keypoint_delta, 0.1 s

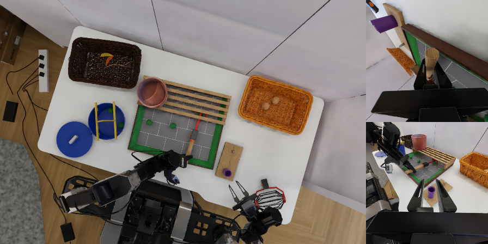R 208 1253 -212, -51 21 83, 85 -1 53, 30. L 28 1371 -102, 72 68 13, -69 70 18, 19. Camera 1415, 0 100 4, 100 0 0

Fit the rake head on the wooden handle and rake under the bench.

R500500500496500498504500502 L492491477511490492486516500
